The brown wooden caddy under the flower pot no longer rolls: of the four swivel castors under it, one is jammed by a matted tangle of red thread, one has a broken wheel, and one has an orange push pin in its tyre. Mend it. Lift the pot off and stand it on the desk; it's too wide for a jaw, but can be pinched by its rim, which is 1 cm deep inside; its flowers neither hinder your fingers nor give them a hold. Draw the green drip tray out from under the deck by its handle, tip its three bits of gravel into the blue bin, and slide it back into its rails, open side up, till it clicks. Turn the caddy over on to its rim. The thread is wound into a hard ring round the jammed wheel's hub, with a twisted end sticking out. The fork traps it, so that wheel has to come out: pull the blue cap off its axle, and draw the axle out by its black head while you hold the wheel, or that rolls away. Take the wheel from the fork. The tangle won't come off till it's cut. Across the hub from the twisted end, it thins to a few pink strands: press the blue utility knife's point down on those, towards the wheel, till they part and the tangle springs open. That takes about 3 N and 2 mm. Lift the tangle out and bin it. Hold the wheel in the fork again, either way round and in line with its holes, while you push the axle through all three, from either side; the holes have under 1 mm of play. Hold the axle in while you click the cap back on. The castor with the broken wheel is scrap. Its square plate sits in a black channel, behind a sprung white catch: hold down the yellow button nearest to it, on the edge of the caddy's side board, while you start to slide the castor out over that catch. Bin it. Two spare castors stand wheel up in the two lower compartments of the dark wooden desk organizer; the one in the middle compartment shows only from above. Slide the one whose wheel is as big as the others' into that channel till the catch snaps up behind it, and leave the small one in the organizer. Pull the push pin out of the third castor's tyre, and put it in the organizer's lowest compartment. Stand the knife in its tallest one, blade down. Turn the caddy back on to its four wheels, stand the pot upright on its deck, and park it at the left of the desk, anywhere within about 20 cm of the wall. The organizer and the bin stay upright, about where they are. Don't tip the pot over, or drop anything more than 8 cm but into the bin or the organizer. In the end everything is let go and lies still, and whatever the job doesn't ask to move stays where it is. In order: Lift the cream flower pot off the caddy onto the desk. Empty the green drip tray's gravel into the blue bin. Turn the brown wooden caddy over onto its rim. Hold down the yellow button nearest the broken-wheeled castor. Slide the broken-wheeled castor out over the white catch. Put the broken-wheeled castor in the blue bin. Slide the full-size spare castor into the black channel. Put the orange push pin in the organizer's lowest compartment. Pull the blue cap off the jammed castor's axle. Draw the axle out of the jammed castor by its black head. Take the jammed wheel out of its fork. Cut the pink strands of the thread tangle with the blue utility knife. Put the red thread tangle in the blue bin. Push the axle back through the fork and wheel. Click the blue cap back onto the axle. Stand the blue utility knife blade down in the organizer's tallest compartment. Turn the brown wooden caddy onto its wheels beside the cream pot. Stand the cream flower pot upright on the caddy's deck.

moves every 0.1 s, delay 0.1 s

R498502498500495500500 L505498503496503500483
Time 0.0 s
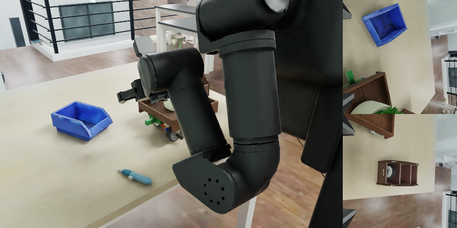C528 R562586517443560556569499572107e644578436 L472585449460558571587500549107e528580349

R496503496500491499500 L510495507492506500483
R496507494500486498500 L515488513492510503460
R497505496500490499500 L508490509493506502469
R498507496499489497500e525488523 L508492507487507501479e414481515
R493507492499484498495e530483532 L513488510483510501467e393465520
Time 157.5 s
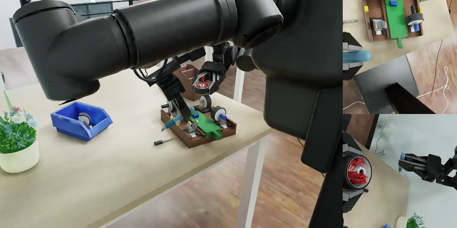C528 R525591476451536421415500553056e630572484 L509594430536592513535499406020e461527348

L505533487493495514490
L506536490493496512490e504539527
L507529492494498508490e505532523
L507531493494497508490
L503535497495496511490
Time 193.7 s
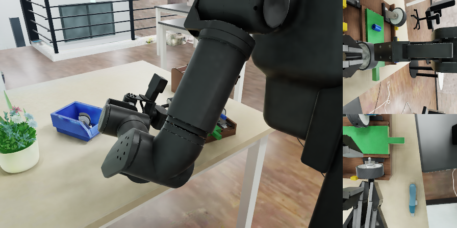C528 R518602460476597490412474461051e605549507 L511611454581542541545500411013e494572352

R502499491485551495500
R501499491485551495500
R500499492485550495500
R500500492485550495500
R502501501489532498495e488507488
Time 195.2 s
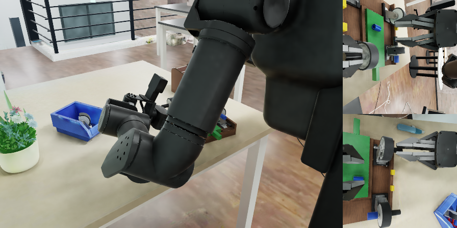C528 R525603477453586477452497588029e623575479 L511611454581542541545500411013e494572352

R503503507498503502500
R501505505498502502500
R501507505498502502500e505505486
R501507504e503505487
R501506503499502501500
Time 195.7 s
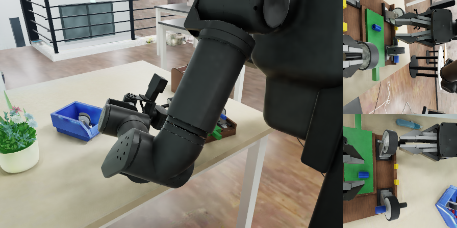C528 R526605481449583476456499590029e627577474 L511611454581542541545500411013e494572352

R501505503
R500505503499502501500
R500505503
R500503502
hold
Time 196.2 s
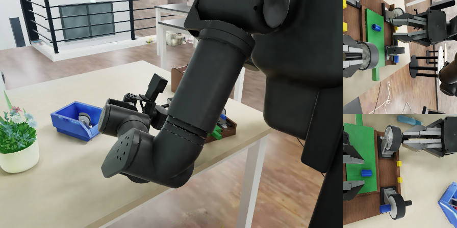C528 R527608482448582477459500591029e628579470 L511611454581542541546500411013e494572352

hold
hold
R494507499
R491513497
R492515496500499499500
R495508497
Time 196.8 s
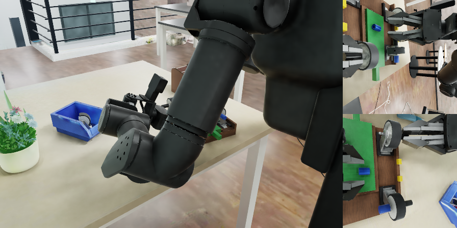C528 R524612482448582477459499591029e628579469 L511611454581542541545500411013e494572352

R495506498
R495506498
R495507497
R496506497
R496505497
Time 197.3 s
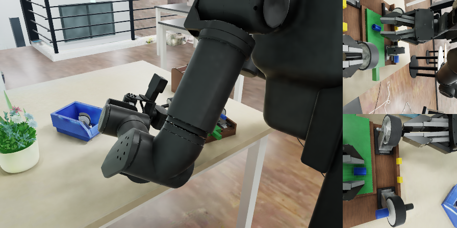C528 R522615481449583477458499591029e626580468 L511611454581542541546500411013e494572352

R496505497
R496505497
R497504498e500499504
R499502499e501498505
hold
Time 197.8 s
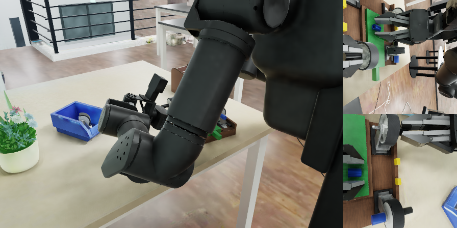C528 R521618480449582476458500591029e625580468 L511611454581542541546500411013e494572352

R500500500500500500471
R500500500500500500471
R500500500500500500482
R500500500500500500486
R500500500500500500486
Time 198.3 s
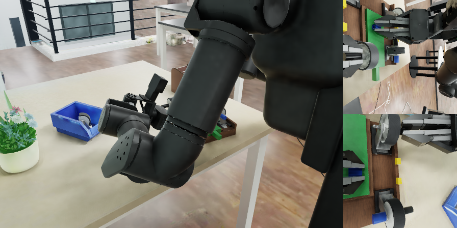C528 R521617480448582476458500591015e625580468 L511611454581542541546500411013e494572352

R500500500500500500486
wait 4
R501490498
R501481497
R504482484501498501490
R507491474
R509497470499497500490
R505498483
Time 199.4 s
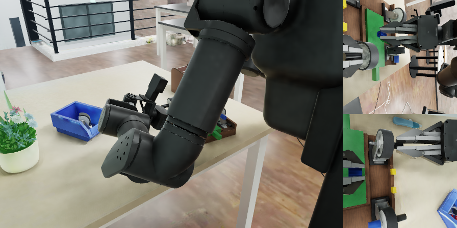C528 R523612473449582476457500590015e626580468 L511611454581542541546500411013e494572352

R504498487
R504498486
R504498485
R503499488
R502499491500499501490
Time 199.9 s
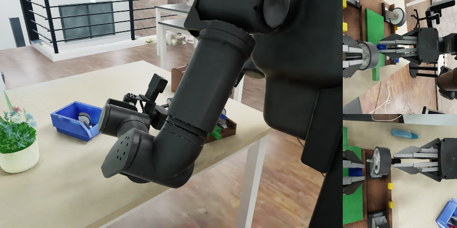C528 R525612466449582475456501590015e628580466 L511611454581542541546500411013e494572352

R502499492
R502498493
R502499493
R502499493
R502499494
